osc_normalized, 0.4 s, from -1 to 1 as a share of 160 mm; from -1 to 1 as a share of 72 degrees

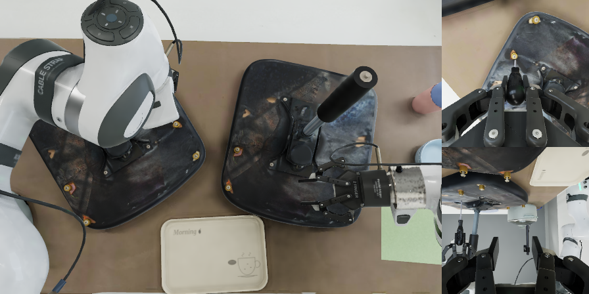R 449 -181 238, -7 91 -42, -100 -7 1, 45. L 638 139 235, 0 1 -100, -90 44 1, 26. Camera 450 15 874, 15 -1 -99, 1 -100 1

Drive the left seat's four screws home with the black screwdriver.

[0.000, 0.000, 0.000, 0.000, 0.000, 0.000, -0.03, -0.002, 0.003, 0.004, 0.000, 0.000, 0.000, 1.00]
